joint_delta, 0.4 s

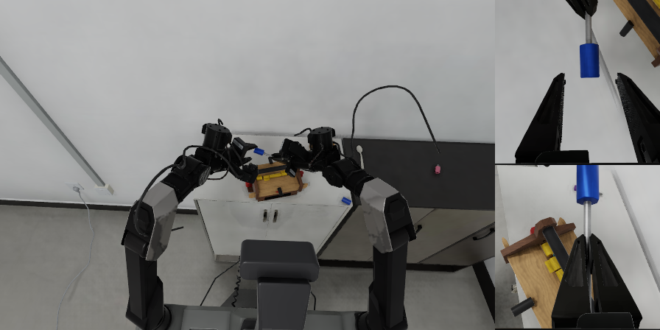R joints 26 120 -100 10 31 -40, 441 -21 204, 40 80 -44, 91 -29 31, 6. L joints -28 111 -98 17 -17 99, 431 53 235, 57 -64 -52, -38 35 -86, 44. Camera -84 50 927, 56 2 -83, 3 -100 0

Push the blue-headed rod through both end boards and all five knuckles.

R500500500500500500494 L494527495469501491501
